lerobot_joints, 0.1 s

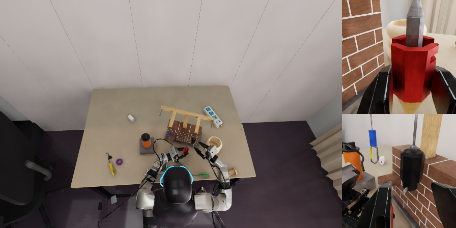R joints -11 -43 -16 -18 46 26 45, 316 -134 201, 65 76 -2, 76 -65 -1, 41. L joints -33 7 -24 15 -18 3 -41, 320 -74 97, 37 -93 1, -93 -37 1, 34. Camera -128 33 1189, 56 0 -83, 4 -100 3
{"right_j1.pos": -10.8, "right_j2.pos": -43.3, "right_j3.pos": -16.1, "right_j4.pos": -18.3, "right_j5.pos": 45.9, "right_j6.pos": 26.2, "right_j7.pos": 45.0, "right_grip.pos": 50, "left_j1.pos": -33.1, "left_j2.pos": 7.1, "left_j3.pos": -23.7, "left_j4.pos": 15.3, "left_j5.pos": -17.9, "left_j6.pos": 2.6, "left_j7.pos": -41.2, "left_grip.pos": 42}

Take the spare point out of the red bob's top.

{"right_j1.pos": -1.3, "right_j2.pos": -43.0, "right_j3.pos": -18.5, "right_j4.pos": -33.4, "right_j5.pos": 48.6, "right_j6.pos": 32.4, "right_j7.pos": 36.5, "right_grip.pos": 42, "left_j1.pos": -23.4, "left_j2.pos": 11.2, "left_j3.pos": -25.5, "left_j4.pos": -11.5, "left_j5.pos": -17.7, "left_j6.pos": 17.9, "left_j7.pos": -31.7, "left_grip.pos": 0}
